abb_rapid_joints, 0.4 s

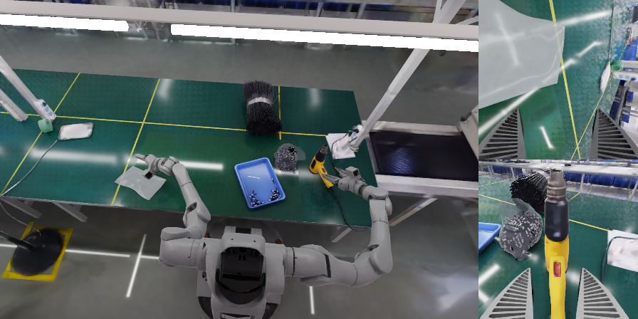R joints -74 -66 3 -75 41 -18 48, 593 -476 127, 71 41 -58, 50 -87 0, 77. L joints 40 -11 -38 -75 -67 -32 37, 602 635 75, 40 70 -59, 20 56 80, 116. Camera -175 7 1374, 55 3 -84, 8 -100 1
T_ROB_R: MoveAbsJ [-73.5,-65.8,3.4,-74.9,41.3,-18.0,47.8], vmax, fine, tool0;
T_ROB_R: g_MoveTo 77.4;
T_ROB_L: MoveAbsJ [39.7,-11.4,-38.4,-74.6,-67.3,-32.1,36.8], vmax, fine, tool0;
T_ROB_L: g_MoveTo 116.5;

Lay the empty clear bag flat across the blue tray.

T_ROB_R: g_MoveTo 77.9;
T_ROB_L: MoveAbsJ [41.5,-9.3,-35.3,-72.6,-71.6,-35.0,35.3], vmax, fine, tool0;
T_ROB_L: g_MoveTo 117.5;
